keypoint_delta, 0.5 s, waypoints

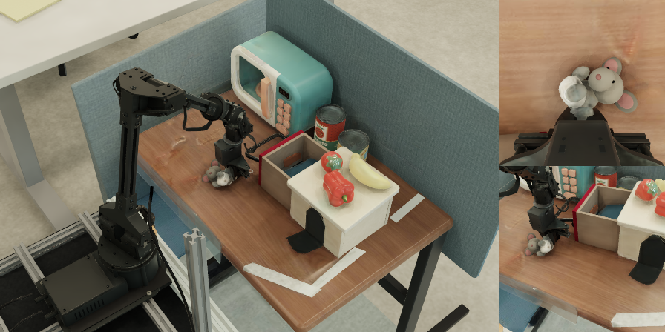R -30 963 938, 0 100 1, -57 -1 82, 12. Camera 981, 0 71 70, 100 0 0

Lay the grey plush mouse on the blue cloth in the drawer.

R536400490481500503511500490
